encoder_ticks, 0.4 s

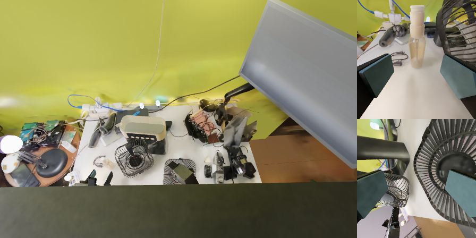R joints 112 -91 -22 61 -45 -47 16, 283 16 56, 62 52 -58, -44 -38 -81, 82. L joints -45 -81 117 -102 -65 -24 69, 269 343 69, 90 -11 -42, -13 -99 0, 70. Torso joints 15. Base. Camera 75 0 836, 53 0 -85, -1 -100 -1
3327,1018,1795,2744,1531,1508,2235,82,1541,1123,3383,885,1304,1773,2829,70,15,0,0,2048

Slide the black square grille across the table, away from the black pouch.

3321,1027,1779,2761,1510,1518,2230,82,1541,1123,3383,885,1304,1773,2829,70,15,0,0,2048
